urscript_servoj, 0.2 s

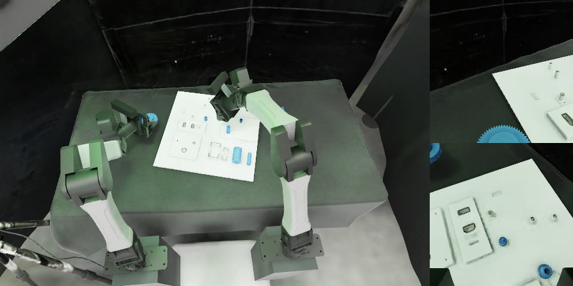R joints 14 121 100 -33 -27 -30, 483 -66 85, 39 57 -72, 81 -59 -3, 33. L joints 9 114 58 36 43 15, 503 227 65, 79 -56 -26, -58 -81 -1, 59. Camera -117 -12 889, 51 -2 -86, -7 -100 -2
servoj([0.2463, 2.1204, 1.7455, -0.5736, -0.4768, -0.5218]) # right
rq_move(140) # right
servoj([0.1647, 1.9864, 1.0074, 0.6239, 0.7532, 0.2635]) # left
rq_move(51) # left

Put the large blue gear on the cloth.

servoj([0.2150, 2.1103, 1.6983, -0.4626, -0.3854, -0.4063]) # right
rq_move(141) # right
servoj([0.1720, 2.0866, 0.9731, 0.7977, 0.6215, 0.1925]) # left
rq_move(76) # left
